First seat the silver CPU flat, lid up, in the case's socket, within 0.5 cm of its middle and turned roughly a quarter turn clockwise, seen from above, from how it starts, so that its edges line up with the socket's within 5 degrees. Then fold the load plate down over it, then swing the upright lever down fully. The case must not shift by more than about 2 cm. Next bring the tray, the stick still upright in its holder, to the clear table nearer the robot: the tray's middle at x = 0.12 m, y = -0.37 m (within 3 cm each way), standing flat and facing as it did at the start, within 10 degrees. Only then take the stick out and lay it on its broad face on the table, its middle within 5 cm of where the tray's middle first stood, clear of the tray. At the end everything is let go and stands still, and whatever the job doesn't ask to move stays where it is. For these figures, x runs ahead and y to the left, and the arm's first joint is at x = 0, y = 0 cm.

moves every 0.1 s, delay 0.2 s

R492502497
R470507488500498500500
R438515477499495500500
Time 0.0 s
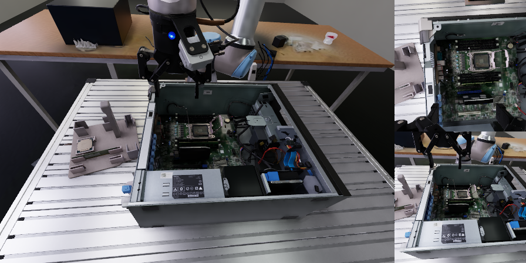C549 R492566333502600503600498500087

R401525469499492500500
R369536468499490500500
R389531476499491500500
R376538483499491501500
R373542492499491501500
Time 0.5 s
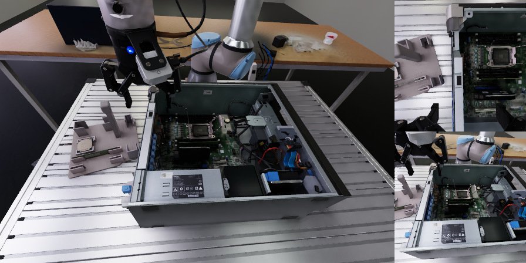C549 R468572326502600503600498507087

R399534496499493501500
R403535502499493501500
R424529505499494500500
R446521505499496500500
R465513504
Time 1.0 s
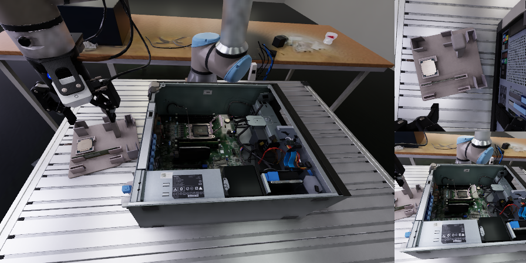C549 R439582324501600502599499514087

R481507502
R490503500
R495501500
R497500499
hold
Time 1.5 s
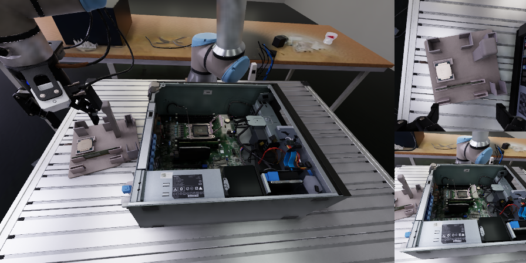C549 R429586325501600502599499517087

hold
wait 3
R495509502500498500500
R481533508500494500500
R465562518499488500500
R454589530499483500500
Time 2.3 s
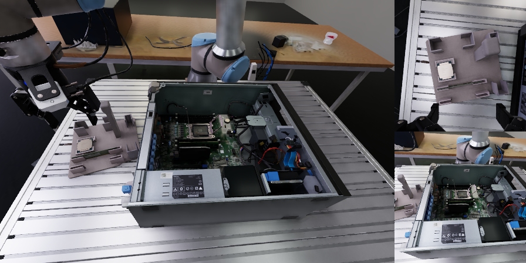C549 R427587325501600501598499517087

R452599537499481501500
R460587535499483501500
R473563527499488500500
R485539518500493500500
R493521510500496500500
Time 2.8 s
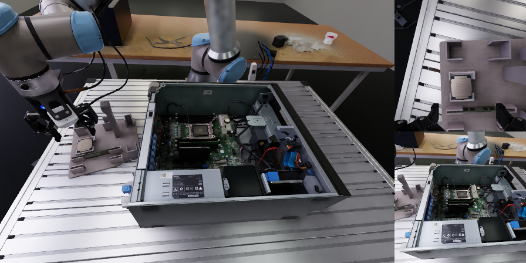C549 R414612333500600500594500534087

R498511506
R500506503
R501503502
R501502502
hold
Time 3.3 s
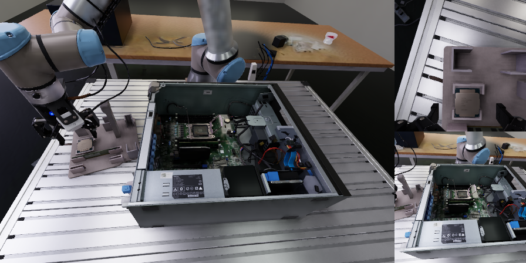C549 R412617335500600500593500537087

hold
hold
hold
hold
R500501499500500500470
R500503499500500500470
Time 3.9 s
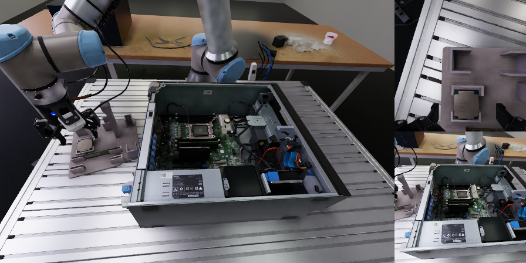C549 R412617336500600500593500537087

R500505499500500500470
R500507499
R500507499500500500484
R500507500
R500507500
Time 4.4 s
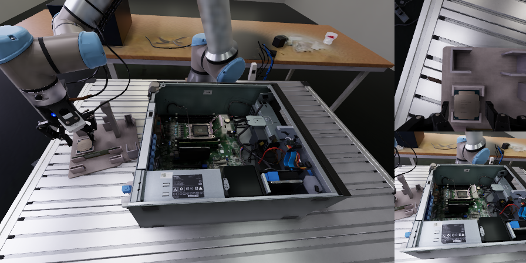C549 R412618336500600500593500537058

R501506500
R501506500
R500506500
R500505500
R500505500
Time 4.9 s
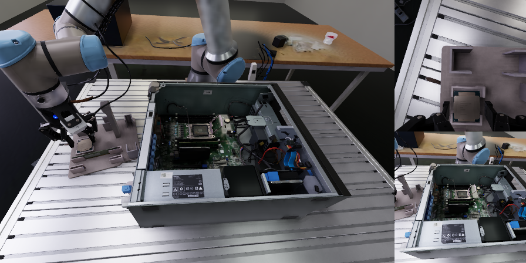C549 R412620336500600500593500537058

R500505500
R500505500
R500505500
R500505500
R500505500
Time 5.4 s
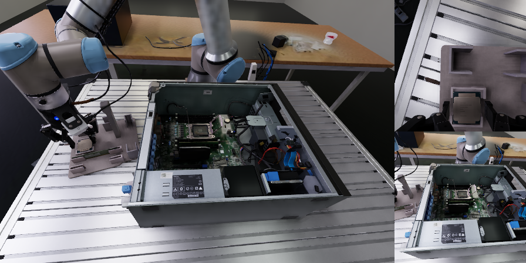C549 R412621336500600500593500537058

R500505500
R500504499500501500460
R500503499500501500460
R500502499500501500460
hold
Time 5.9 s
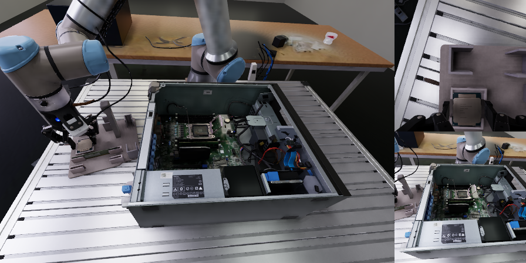C549 R412623336500600500593500537058

R500501500500500500460
R500501500500500500460
R501501500500500500460
R501501500500500500460
hold
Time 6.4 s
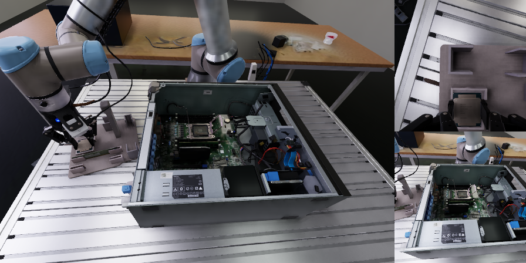C549 R412623336500600500593500536044

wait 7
R501496500500502499490
R501484500500507499490
R501467499499515499490
R501447499499523500490
R503430500498530500490
R506420502498534500490
R509418503498535500490
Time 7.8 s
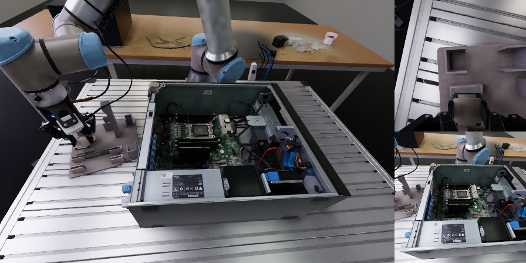C549 R413615335501600500597500523044

R510424504498533500490
R509440504499526500490
R506459503499518500490
R504475502499510500490
R501486501499505500490
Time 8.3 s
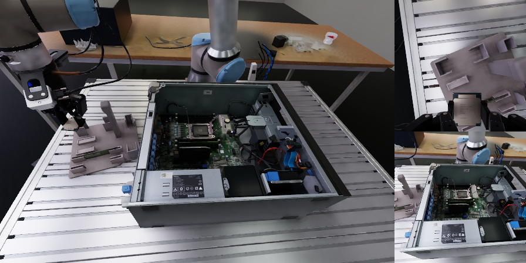C549 R415595336500600498600499493044

R500492500
R499495500
R499496500
R499497500
R499498500
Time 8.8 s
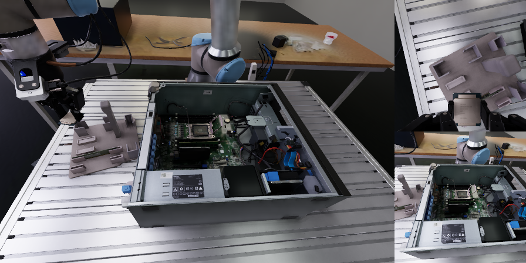C549 R416591337501600498599499486044

hold
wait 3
R503500499501501500490
R509498497501503500490
R518494494500506500490
R530489490500510500490
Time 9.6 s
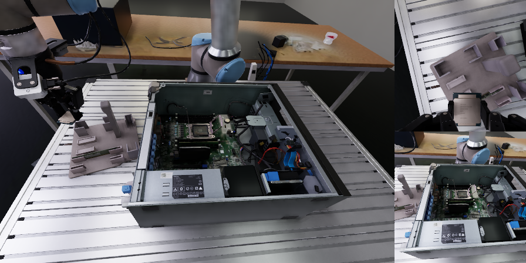C549 R416590337500600497599499486044

R543485487500513500490
R555482485500517500490
R566479484500521500490
R575477485499524500490
R582476487499526500490
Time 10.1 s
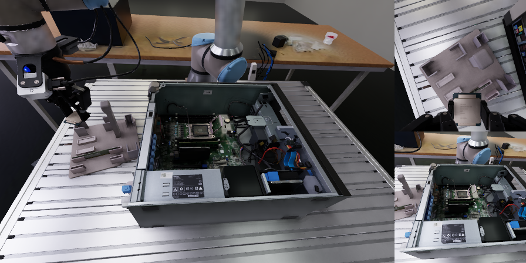C549 R425586333500600497597500475044

R587476490499528500490
R591476494499529500490
R593477498499530500490
R593478503499530500490
R590480507499530499490
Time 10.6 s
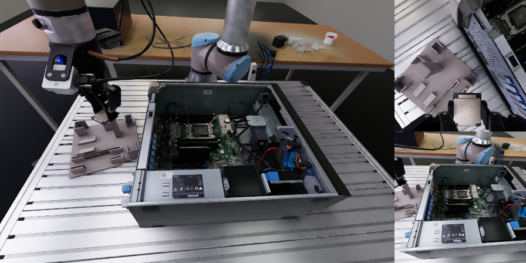C549 R449579329498600496587499450044

R586483511499529499490
R581485514499527499490
R574488516499525499490
R565490516499522499490
R555493516499519499490
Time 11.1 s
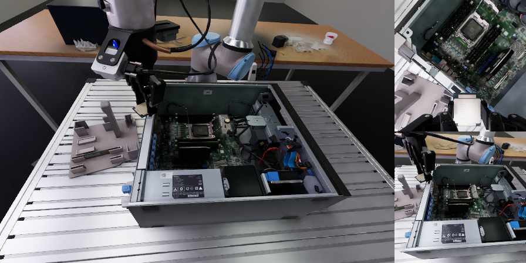C549 R478572331498600495566498425044

R544495514499516499490
R532497511499512499490
R520499508500508500490
R512500505500504500490
R507501503
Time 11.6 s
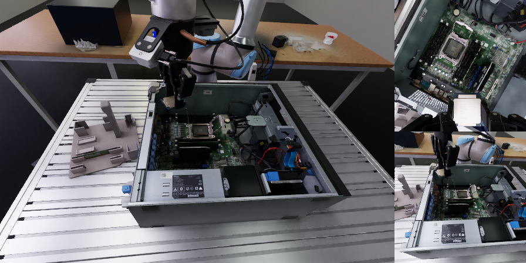C549 R491570335497600495553497415044

R503501502
R502502501
R501502501
R501502501
hold
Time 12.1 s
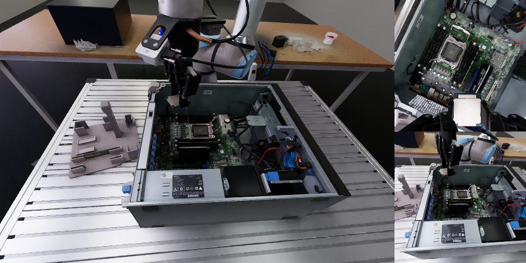C549 R493569336497600494550497414044

hold
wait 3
R502506501500502500490
R507524505500507500490
R515549512499514500490
R524575521499521499490
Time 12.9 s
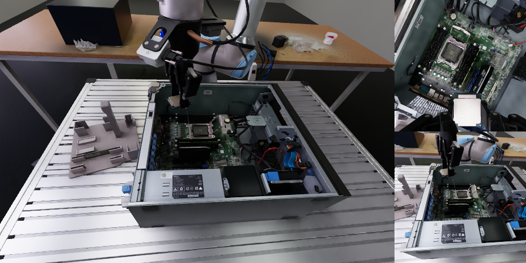C549 R493570336497600495550497413044

R534596533499527499490
R541605544498531499490
R545604552498531500490
R543592554499529500490
R535571546499523500490
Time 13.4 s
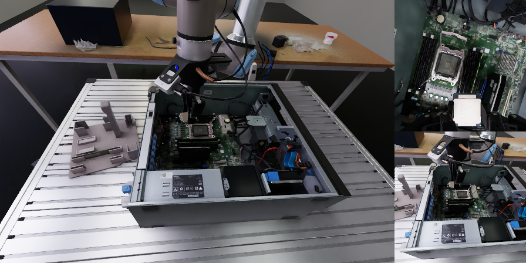C549 R501593343497600494530496405044

R524546533499515500490
R514527521500509500490
R507514511500505500490
R503506506
R502503503
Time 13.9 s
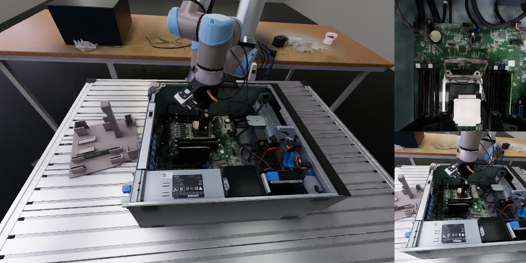C549 R510612355495600494508495401044

hold
hold
hold
hold
hold
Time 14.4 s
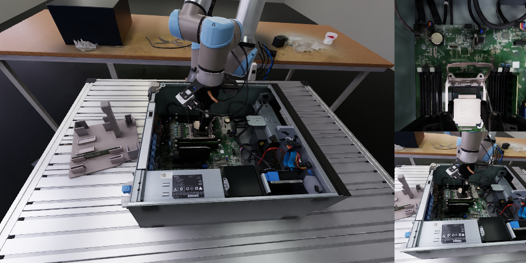C549 R511614356495600495507495400044

R500502499
R500505499
R500508499
R500509499
R500509499
R500508499
R500508500
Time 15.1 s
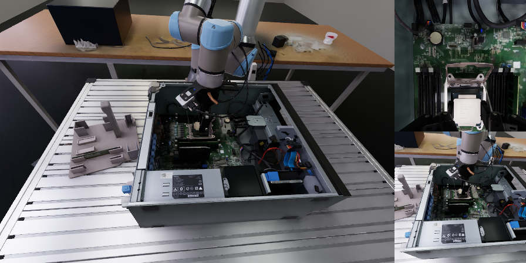C549 R511615356495600494507495400044

R500508500
R500507500
R500507500
R500505500
R500505500
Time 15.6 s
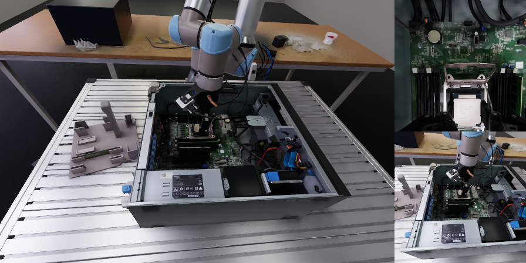C549 R511618356495600494507495400044

R501505501
R501505501
R500504501
R501503501
R501502502
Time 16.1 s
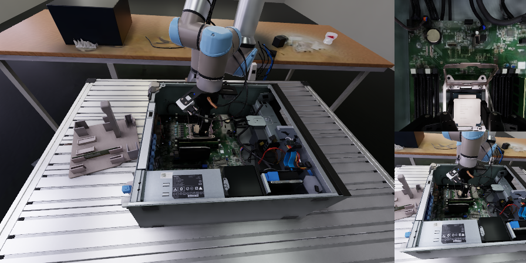C549 R511619356495600494507495400044

R502502502
R502501503
R503501503
R502502503502500498490
R502502502504500497490
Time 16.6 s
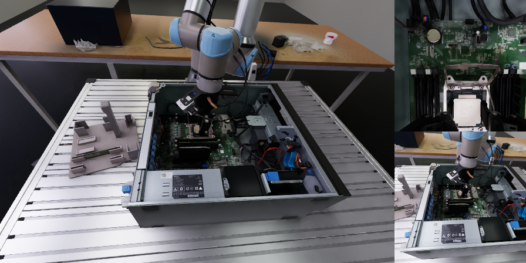C549 R511619356495600494507494400044

R501503501505500496490
R500503501507500495490
R500503501505500496490
R500502501504500497490
R501502501502500498490
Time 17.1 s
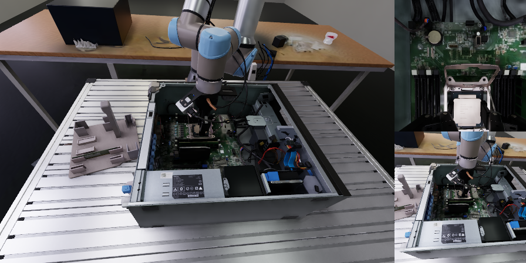C549 R512620356498600498507498400044

hold
hold
hold
hold
R500501501501500499514
R500501501501500499505
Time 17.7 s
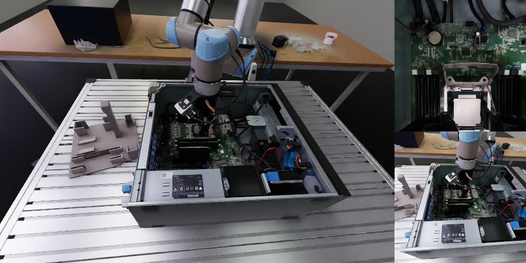C549 R512620356499600499506499400044

R500501501501500499505
R500501501501500499505
hold
hold
hold
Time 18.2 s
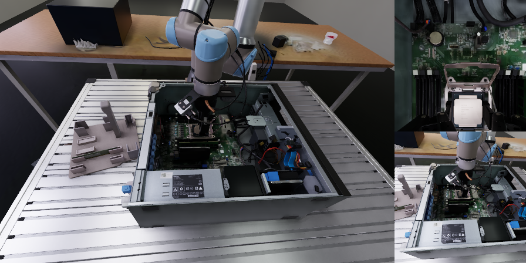C549 R512620356500600500506500400049

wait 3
R501494500500498500500
R502488500500496500500
R502482500500494500500
R502481499500494501500
R504481499500487501500
R505483499500481501500
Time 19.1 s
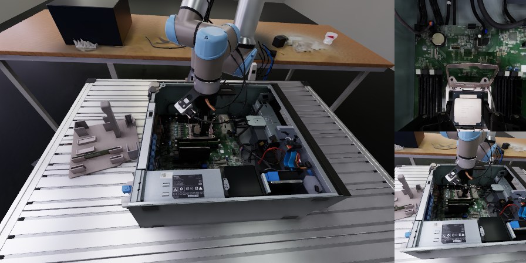C549 R512617356501600500510500400049

R507484498500474500500
R509484498499470500500
R510485498499467500473
R510485498499466500473
R511485498500466500473
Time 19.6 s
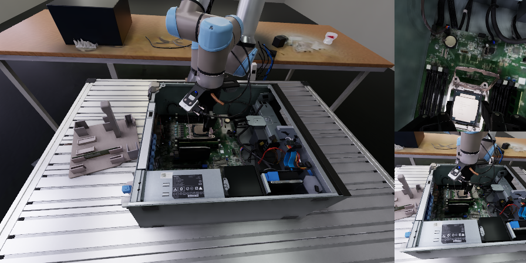C549 R514613356500600501529501404049

R511485498500466500490
R511486498500466500486
R510486498500466500500
R510486498500466500500
R510486498500466500500
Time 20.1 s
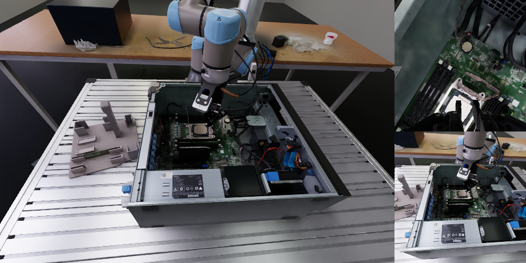C549 R517609356500600500561500420022

R510487498499465500500
R511488498499465500500
R511489499499465500500
R512490499500466500500
R514491499500466500500
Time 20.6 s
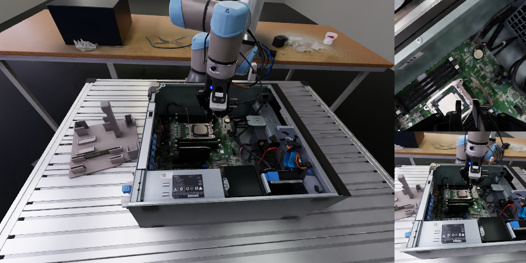C549 R520605355500600500585500447022

R515492499500466500500
R517494500500466501500
R518496500499465501500
R516501500499469500500
R515506500499473500500
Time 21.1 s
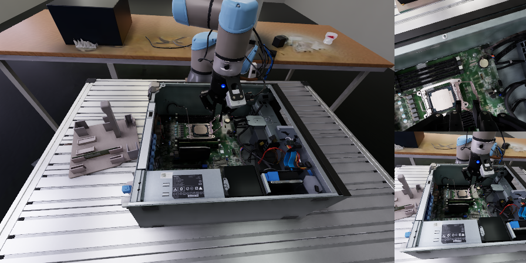C549 R525602355500600501599500484022

R510512500500482500500
R506517501500488500500
R498515501500494500500
R490510500500497500500
R484505499
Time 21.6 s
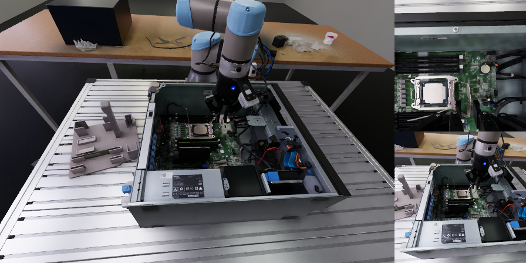C549 R528605355500600500600500506022

R480501499
R478499499
R477499499
R477499499
R476500499
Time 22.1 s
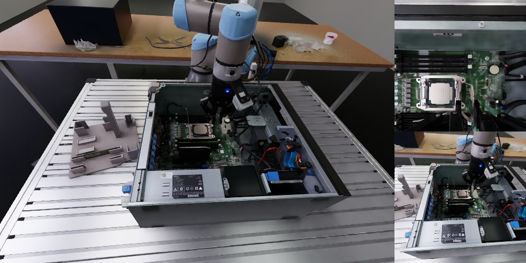C549 R523606355500600500600500507022

R477503499
R477505499
R478508499
R478511499
R480513499
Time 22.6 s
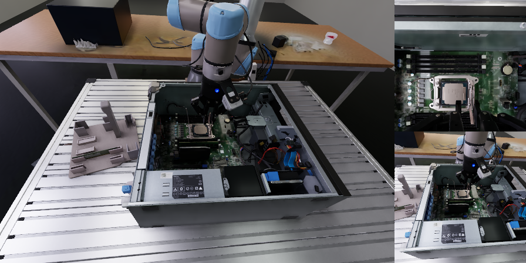C549 R516606354500600500600500507022

R481514499
R486512500
R487512500
R489513500
R490512500
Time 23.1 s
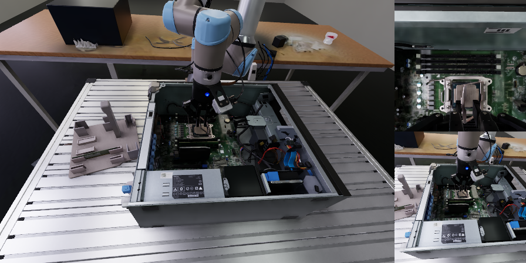C549 R510610354500600500600500507022

R491513500
R492513500
R493513500
R495511500
R495509500
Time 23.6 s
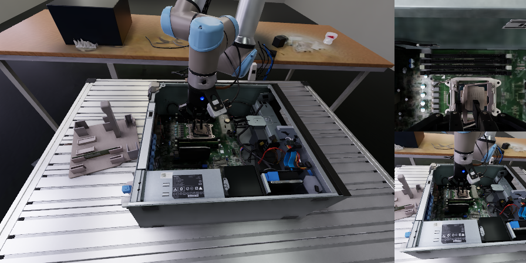C549 R507613354500600500600500507022

R494508500
R494507500
R494499500
R494492500
R494485500
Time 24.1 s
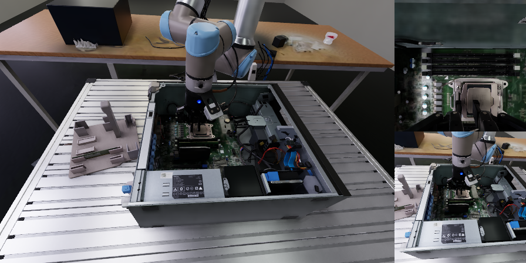C549 R506616354500600500600500507022

R494483499
R496486499
R497490499
R498494499
R499497499
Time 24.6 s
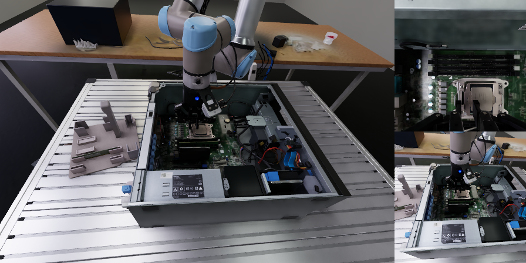C549 R504612354500600500600500507022

R499498499
hold
hold
hold
R496496501503500500478
R491493503506500501478
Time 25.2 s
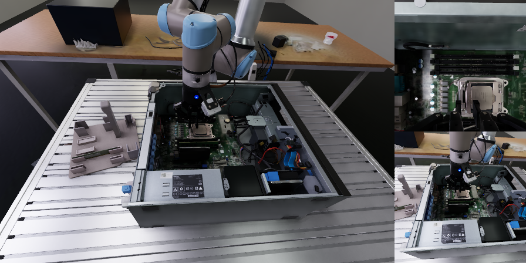C549 R504612354500600500600500507022

R487490505509500501478
R484489506511500501490
R482488507512500501491
R481487508513500501500
R481486508513500501500
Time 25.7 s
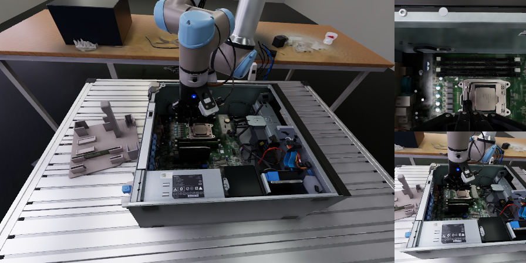C549 R500609355499600507600500507000

R481486508513500501500
R483488511512500501500
R484489514512500501500
R487492514510500500500
R490494517508500500500
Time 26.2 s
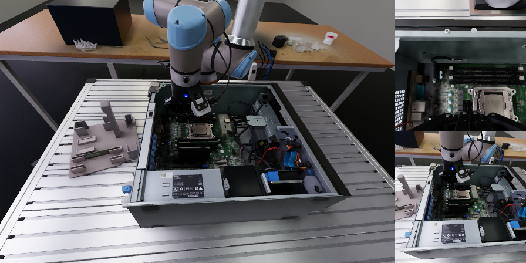C549 R495605357498598519600500507000

R493497519507500500500
R500498518505500500500
R506498517504500500500
R513498513
R518498510
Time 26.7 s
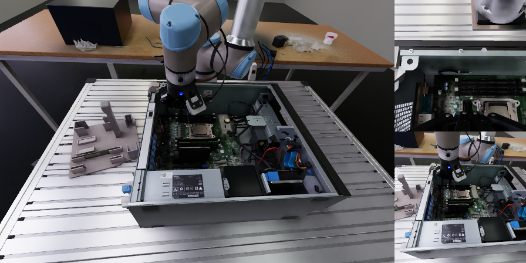C549 R493603362498596527600500507000

R522499507
R524500505
R525502504
R525504503
R525506503
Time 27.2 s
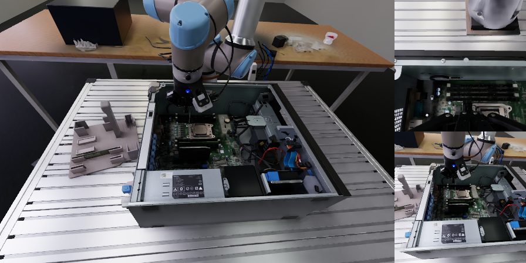C549 R498602364498596529600500507000

R524508503
R523510504
R522512504
R521514504
R520516505
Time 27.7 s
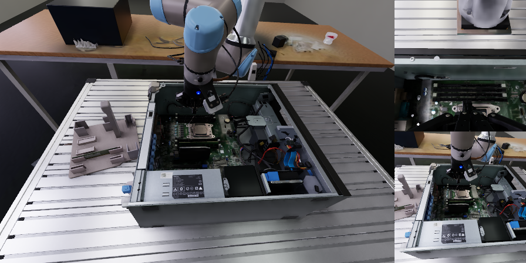C549 R505604365498596529600500507000

R515513504
R513514504
R512513504
R511513504
R510514504
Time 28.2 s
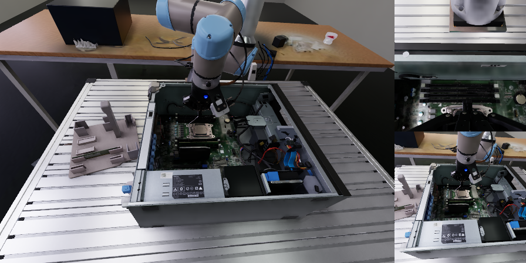C549 R510608366498596529600500507000

R508514504
R507513503
R506512503
R506512503
R505511503
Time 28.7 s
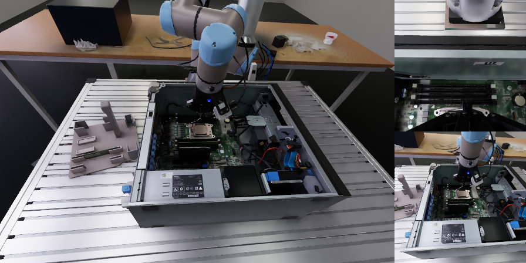C549 R512611366498596529600500507000

R504510503
R504510502
R503509502
R503508502
R503507502
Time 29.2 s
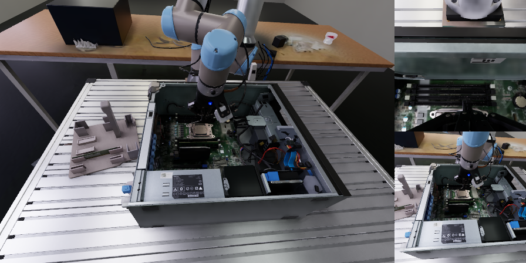C549 R513614367498596529600500507000

R503507502
R502506502
R502506502
R502506502
R502506502
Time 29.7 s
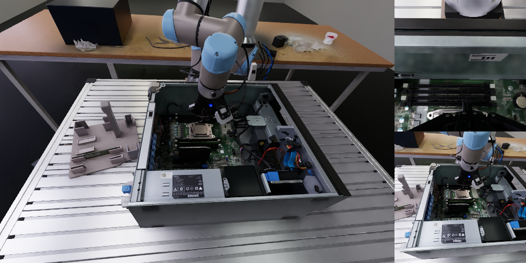C549 R514616367498596529600500507000

R502506502
R501506502
R501506502
R501505502
R501505502
